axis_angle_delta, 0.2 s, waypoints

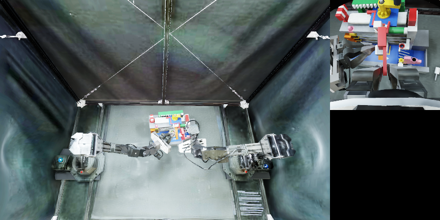R 95 -114 204, 53 28 -80, 25 -95 -17, 5. L 149 -52 152, 55 -76 -34, -71 -64 30, 0. Camera -204 28 1219, 43 -3 -90, -1 -100 3

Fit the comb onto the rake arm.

right position: 1.2 -1.2 -2.9; rotation: -0.45 -0.75 -0.49 12.0; gripper: 0.0
left position: 0.2 -0.1 0.0; rotation: 0.65 0.06 0.76 0.4
